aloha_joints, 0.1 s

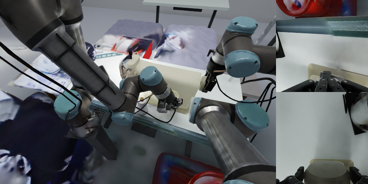R joints 80 -143 144 -96 -89 -85, 196 -263 162, 8 1 -100, -96 26 -8, 88. L joints -8 -80 141 -178 -80 277, 116 -122 58, 12 -46 -88, 24 88 -42, 0. Camera -269 11 664, 62 10 -78, 10 -99 -5
[-0.134, -1.398, 2.462, -3.098, -1.393, 4.835, 0.00, 1.391, -2.497, 2.520, -1.671, -1.547, -1.484, 1.00]

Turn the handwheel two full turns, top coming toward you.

[-0.133, -1.401, 2.461, -3.096, -1.387, 4.834, 0.00, 1.351, -2.090, 2.336, -1.440, -1.520, -1.527, 1.00]
